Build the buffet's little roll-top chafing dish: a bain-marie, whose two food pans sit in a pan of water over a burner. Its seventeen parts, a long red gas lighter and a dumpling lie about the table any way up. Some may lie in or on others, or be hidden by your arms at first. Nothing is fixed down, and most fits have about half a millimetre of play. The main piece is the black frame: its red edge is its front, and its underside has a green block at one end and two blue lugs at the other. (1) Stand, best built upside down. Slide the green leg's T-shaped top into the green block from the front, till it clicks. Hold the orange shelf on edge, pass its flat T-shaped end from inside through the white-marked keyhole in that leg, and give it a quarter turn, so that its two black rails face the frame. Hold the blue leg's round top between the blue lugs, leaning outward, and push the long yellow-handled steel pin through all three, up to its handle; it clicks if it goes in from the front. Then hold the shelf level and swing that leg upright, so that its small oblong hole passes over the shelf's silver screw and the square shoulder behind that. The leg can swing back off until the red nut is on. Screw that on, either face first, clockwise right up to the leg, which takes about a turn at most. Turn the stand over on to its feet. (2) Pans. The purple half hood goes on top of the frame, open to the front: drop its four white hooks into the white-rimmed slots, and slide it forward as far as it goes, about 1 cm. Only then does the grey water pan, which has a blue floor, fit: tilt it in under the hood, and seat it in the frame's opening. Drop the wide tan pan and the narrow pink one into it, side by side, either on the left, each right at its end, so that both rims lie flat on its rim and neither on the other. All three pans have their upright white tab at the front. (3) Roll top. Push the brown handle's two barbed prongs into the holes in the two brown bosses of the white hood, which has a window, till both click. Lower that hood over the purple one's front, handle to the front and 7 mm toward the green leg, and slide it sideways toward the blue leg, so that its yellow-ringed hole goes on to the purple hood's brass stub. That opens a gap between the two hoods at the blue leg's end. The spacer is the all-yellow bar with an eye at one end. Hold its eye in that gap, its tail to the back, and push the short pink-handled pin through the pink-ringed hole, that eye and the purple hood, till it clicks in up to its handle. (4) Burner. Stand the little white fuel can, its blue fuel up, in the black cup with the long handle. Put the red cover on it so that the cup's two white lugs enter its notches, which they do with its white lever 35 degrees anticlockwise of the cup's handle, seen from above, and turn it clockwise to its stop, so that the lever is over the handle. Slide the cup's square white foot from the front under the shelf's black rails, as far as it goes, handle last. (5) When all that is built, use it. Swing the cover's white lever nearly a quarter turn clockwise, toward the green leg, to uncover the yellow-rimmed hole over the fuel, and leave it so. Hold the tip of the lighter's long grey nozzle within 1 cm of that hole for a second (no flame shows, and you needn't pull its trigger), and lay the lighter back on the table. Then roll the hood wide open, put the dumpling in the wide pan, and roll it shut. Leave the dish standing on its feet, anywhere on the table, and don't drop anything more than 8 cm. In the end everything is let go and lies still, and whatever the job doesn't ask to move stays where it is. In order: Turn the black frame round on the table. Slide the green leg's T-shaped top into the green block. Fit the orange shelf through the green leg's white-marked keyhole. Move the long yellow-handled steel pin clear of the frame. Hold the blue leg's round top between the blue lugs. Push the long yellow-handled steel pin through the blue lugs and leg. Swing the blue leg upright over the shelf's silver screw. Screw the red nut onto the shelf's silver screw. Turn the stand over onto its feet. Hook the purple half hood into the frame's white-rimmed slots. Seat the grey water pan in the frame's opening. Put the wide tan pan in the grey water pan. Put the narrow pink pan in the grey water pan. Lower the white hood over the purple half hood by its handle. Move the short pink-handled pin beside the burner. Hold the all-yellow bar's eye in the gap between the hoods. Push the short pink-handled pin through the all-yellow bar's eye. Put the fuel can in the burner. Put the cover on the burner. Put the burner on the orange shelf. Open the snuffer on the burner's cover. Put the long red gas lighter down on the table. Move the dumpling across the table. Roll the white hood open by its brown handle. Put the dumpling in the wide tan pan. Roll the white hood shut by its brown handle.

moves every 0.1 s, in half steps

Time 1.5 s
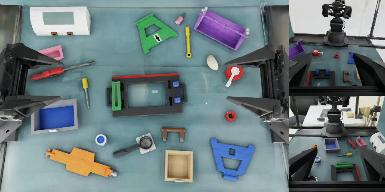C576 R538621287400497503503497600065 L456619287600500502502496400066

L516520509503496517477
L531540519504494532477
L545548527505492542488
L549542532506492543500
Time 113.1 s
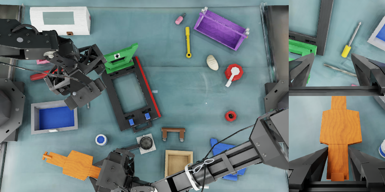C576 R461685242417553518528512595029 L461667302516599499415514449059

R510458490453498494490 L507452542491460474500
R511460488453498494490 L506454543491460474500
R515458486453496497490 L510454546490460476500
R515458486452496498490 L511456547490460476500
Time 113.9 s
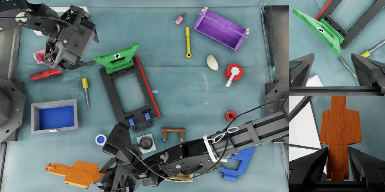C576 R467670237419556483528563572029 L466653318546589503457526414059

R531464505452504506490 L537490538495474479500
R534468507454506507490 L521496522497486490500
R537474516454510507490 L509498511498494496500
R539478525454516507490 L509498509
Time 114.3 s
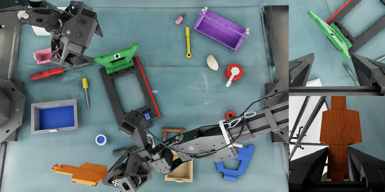C576 R474663238416547473529581551029 L468652321550586505465526410059

R536486532456520511490 L508500510
R537492538459522510490 L508500510
R535500544463528511490 L506498509
R533506550465530512490 L506500509
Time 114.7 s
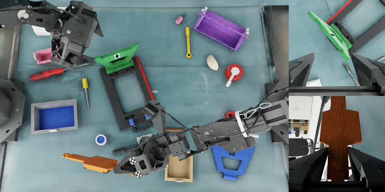C576 R480661243411537474529591528029 L468652321551586505465526410059

R529510552471534514490 L506500509
R529514557475538514490 L506500509
R525518559480540515490 L506500509
R525522554484540513490 L506500509
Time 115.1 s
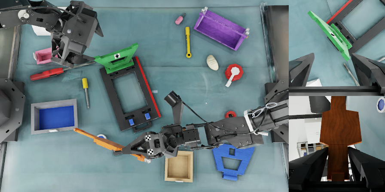C576 R484660254404525490524597506029 L468652321551586505465526410059

R523524550491542513490 L505498506
R523532550495542511490 L505496506
R520540551500544510490 L505496506
R519542553504544508490 L505496506
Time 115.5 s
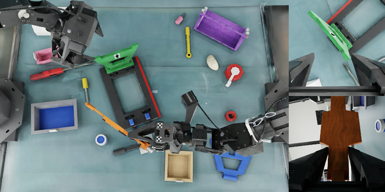C576 R487661266402514517513599493029 L468653321551586506466526410059

R519542550507544507490 L505498506
R517542546510544507490 L505496506
R512538545511546508490 L505496506
R509532540511546508490 L505496506
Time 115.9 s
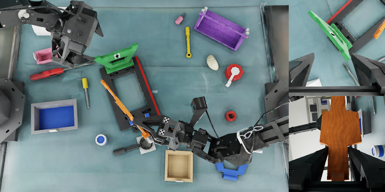C576 R490664275410507543505600494029 L468653321551586506465526410059

R507528539513546506490 L505496506
R508528535511542505490 L505496506
R505524521510528502490 L504498505
R501526516507516500490 L502498504
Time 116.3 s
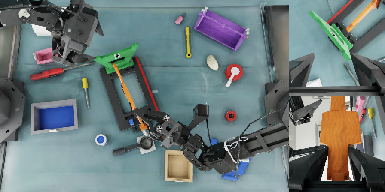C576 R491666282421502562499600496029 L469652322551586506466526410059

R499526512508508499490 L502498504
R498526513507506497490 L502498504
R499526516507506497490 L503498502
R498524520506508499490 L503498502
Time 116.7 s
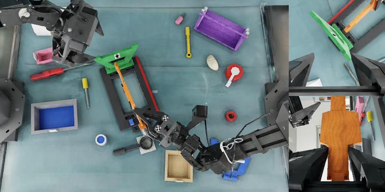C576 R491667283423501563499600497029 L469652322551586506466526410059

R498526520506506499490
R499526519504506498490
R498522513505504496490
R500516507505504496490
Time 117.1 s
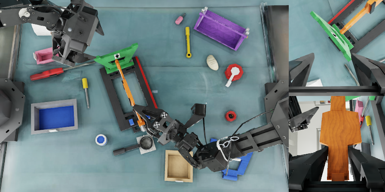C576 R490668286424501565498600497029 L469652322551586506466526410059

R501516506505502496490
R501518506505502496490
R501516506507502497490
R501516506507502497490
R499518504505502496490
R501518506505502496490
R502518504505502496490
R501518506505502496490
R502518504505502496490
R502518504505502496490
R502518504505502496490
R502524504506502495490
R502530504507502493490
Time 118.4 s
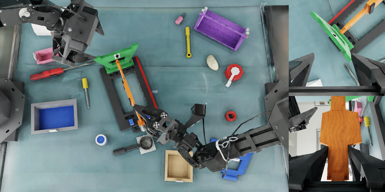C576 R490670286425501566499600498029 L469652322551586506466526410059

R502526504506500495490
R500518510505502496490
R499514516506504499490
R498510520506504499490
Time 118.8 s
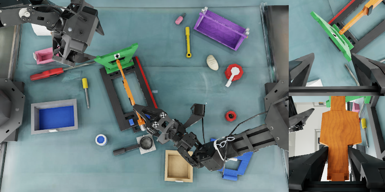C576 R490672287425501566500600499029 L469652322551586506466526410059

R499508516
R500508510
R500510503
R502510504
R502510504
R502510504
R502510504
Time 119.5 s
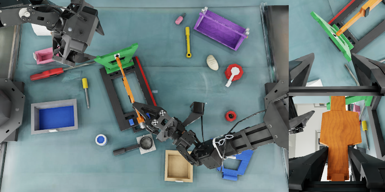C576 R490671288426500567500600499029 L469652322551586506466526410059

R502510504
R500508503
R500506503
hold
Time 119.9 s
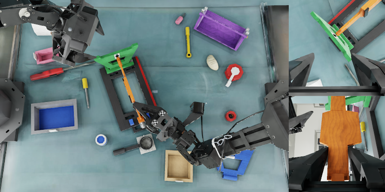C576 R490673289426500567501600501029 L469652322551586506466526410059

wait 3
R500492500499500502490
R498482499498500506490
R500474497497500508490
R498466496499500509490
R500478497
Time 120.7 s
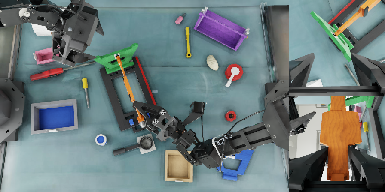C576 R490671289426499567499600500029 L469652322551586506466526410059

R500490497499500502490
R500498497
hold
hold
hold
R500496497
hold
R498498496
hold
R498496499
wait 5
R497496505
R494494508
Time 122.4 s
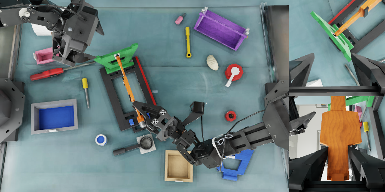C576 R490671289426499567499600500029 L469652322551586506466526410059

R494494508
R498496510
R496498509
R495496507
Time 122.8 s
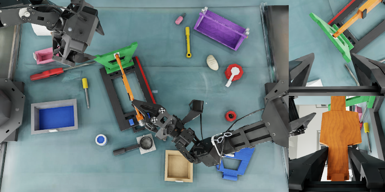C576 R489671290426499567499600500029 L469652322551586506466526410059

R497496505
R499496504
R498496503
R498496503
R500498503
R500498503
R498496503
R498496503
R500498503
R500498503
R499498504
R500498503
R500498503
R500498503
R498496503
R500498503
R503496502
R504496501
R502496501
R499496504
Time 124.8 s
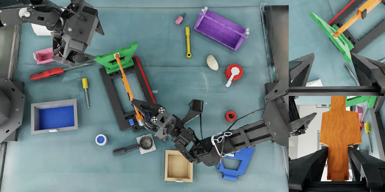C576 R489670290426499567498600500029 L469652322551586506466526410059

R500498507
R499498512
R500498510
R500498507
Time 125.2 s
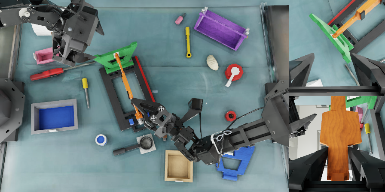C576 R489670291426499567498600500029 L469652322551586506466526410059

R502498504
R502498504
R502498504
R502498504
R502498504
R502498504
R502498504
R502498504
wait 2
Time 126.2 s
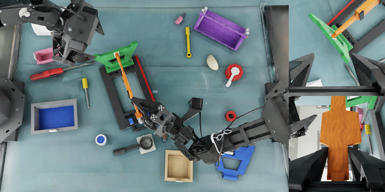C576 R489670291426499567498600500029 L469652322551586506466526410059

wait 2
R499502504
R499502509
R496500512
R495502514
R495500511
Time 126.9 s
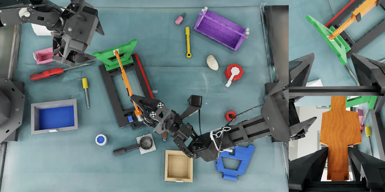C576 R488670293426499567498600500029 L469652322551586506466526410059

R496502509
R497502505
hold
hold
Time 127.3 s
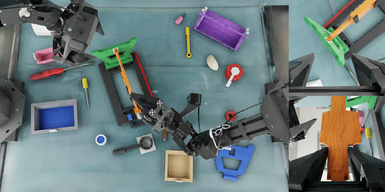C576 R488670295426499567498600500029 L469652322551586506466526410059

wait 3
R498502506503500500490
R496504512
R495502518
R495502521
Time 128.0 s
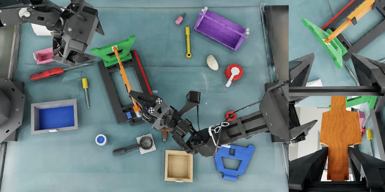C576 R487670296426498567498600501029 L469652322551586506466526410059

R496502512
R498502513500502500490
R498504513
R499504512
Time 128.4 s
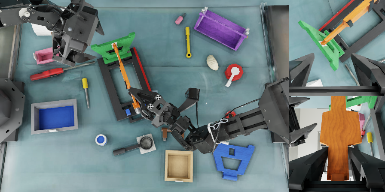C576 R487670299426498567498600501029 L469652322551586506466526410059

R499504509
R497506500
R498504499
hold
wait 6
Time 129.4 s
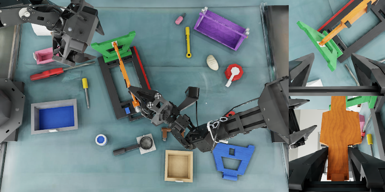C576 R487670299426498568498600501029 L469652322551586506466526410059

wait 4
R499500502
R497500505
R497500508
R497500508
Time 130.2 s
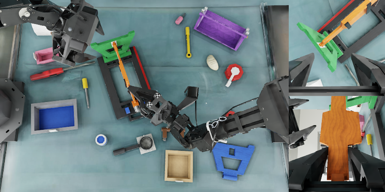C576 R486670300426498568498600501029 L469652322551586506466526410059

R498500506
R498500503
hold
R499500504
hold
hold
R501500506
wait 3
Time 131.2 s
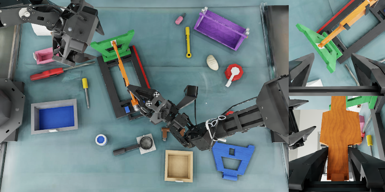C576 R486670300426498568498600501029 L469652322551586506466526410059

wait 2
R501502498503502500490
R502502497
R500502500
R496498502
R498498503
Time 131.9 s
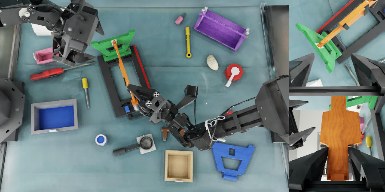C576 R486671301427498568498600502029 L469652322551586506466526410059

R497498508
R498500503
hold
hold
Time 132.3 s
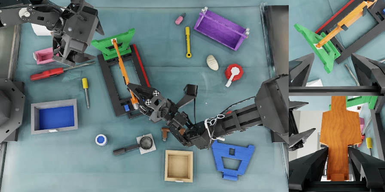C576 R486671302427497568498600502029 L469652322551586506466526410059

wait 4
R501498496
R502498490
R502498494
R501498498
R499498502
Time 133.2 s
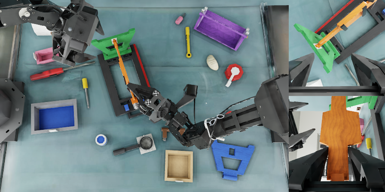C576 R486671302427498569499600502029 L469652322551586506466526410059

R497500505
R498500503
R499500502
R499498502
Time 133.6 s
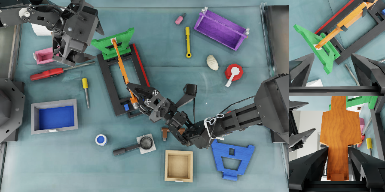C576 R486671302427497568499600502029 L469652322551586506466526410059

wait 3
R505498493497500500490
R508496489
R508496489
R503496492
R500498497
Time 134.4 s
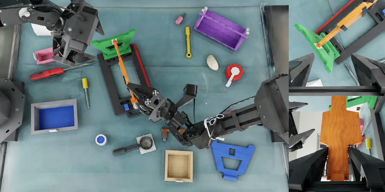C576 R486671302427498569499600502029 L469652322551586506466526410059

R499496502
R498494506
R498494506
R500496503
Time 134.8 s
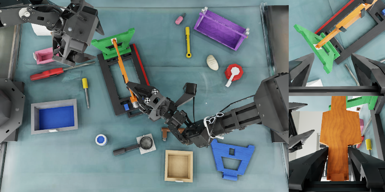C576 R485671303427498568499600502029 L469652322551586506466526410059

R501496498
R501496498
R501496498
R501496498
R501496498
R501496498
R501496498
hold
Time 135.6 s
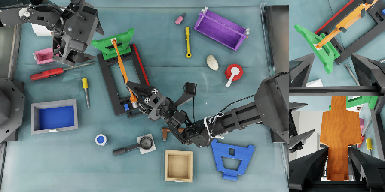C576 R485671303427498568498600501029 L469652322551586506466527410059

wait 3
R502500504
R499500504
R497500508
R496500509
R495500511
R495498511
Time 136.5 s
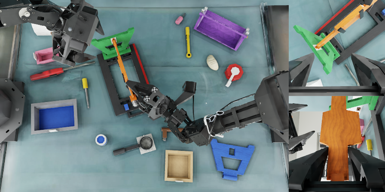C576 R485670304427498568499600501029 L469652322551586506466527410059

R496498509
R495498507
R497498505
R498498503
R498498503
R498498503
R498498503
R498498503
R498498503
R498498503
R498498503
R498500503
hold
R497500505
R497502508
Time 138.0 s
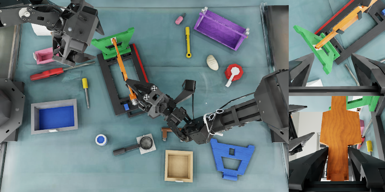C576 R485670305427498568499600501029 L469652322551586506466527410059

R498500510
R498498510
R498498510
R500498510
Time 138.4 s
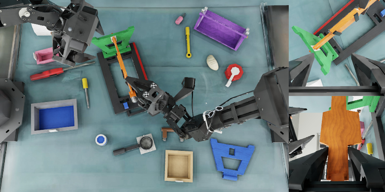C576 R485670307427498568499600501029 L469652322551586506466527410059

R500500507
R498500503
hold
R500500500
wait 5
R498500499506502485490
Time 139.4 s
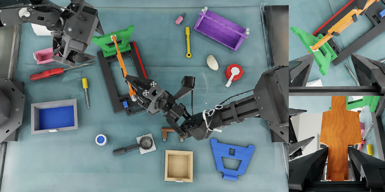C576 R484671307427499568500600502029 L469652322551586506466527410059

R496500499511502471490
R497500498512502462490
R497500498511500459490
R496498495510500461490
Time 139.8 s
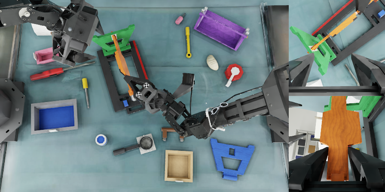C576 R484671308429510569524597511029 L469652322551586506466527410059

R496496495510500461490
R497496493509500460490
R496498492509500460490
R494496491510500461490
